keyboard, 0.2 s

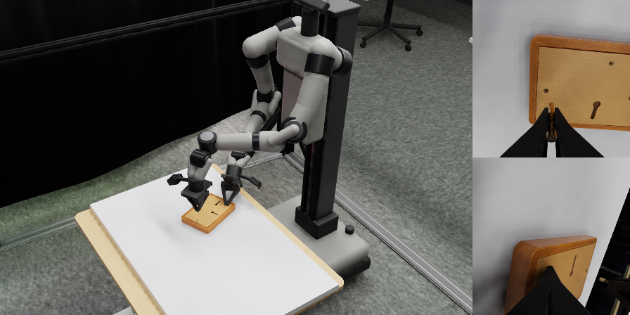R -33 1263 1558, -21 60 -77, -16 -80 -58, 0. L -132 1219 1475, 0 100 1, 49 0 87, 6. Camera 1292, 0 56 83, 100 0 0

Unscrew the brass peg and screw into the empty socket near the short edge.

R> d1 L> f3 s2 e1 x6
